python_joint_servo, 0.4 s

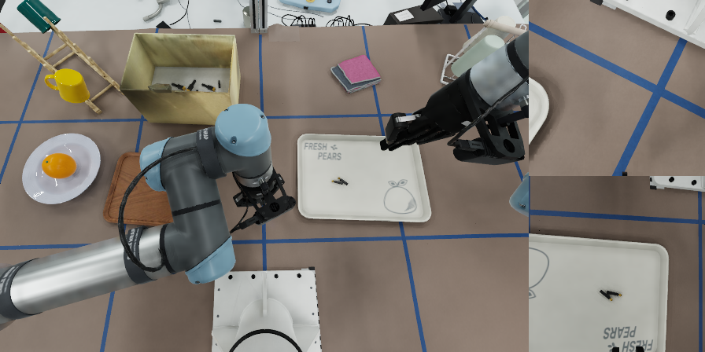R joints 44 -81 124 -82 126 -114, 380 -274 230, 0 26 -97, 2 97 26, 17. L joints -21 -135 -91 -91 -114 78, 304 -3 63, -14 -7 -99, -43 90 0, 5. Camera 189 -7 648, 30 -1 -95, -3 -100 0
right.servo_j([0.763, -1.416, 2.162, -1.428, 2.201, -1.998])
right.gripper.move(0.017)
left.servo_j([-0.369, -2.353, -1.583, -1.583, -1.987, 1.363])
left.gripper.move(0.005)

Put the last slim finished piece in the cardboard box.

left.servo_j([-0.526, -2.317, -1.671, -1.523, -2.064, 1.143])
left.gripper.move(0.000)
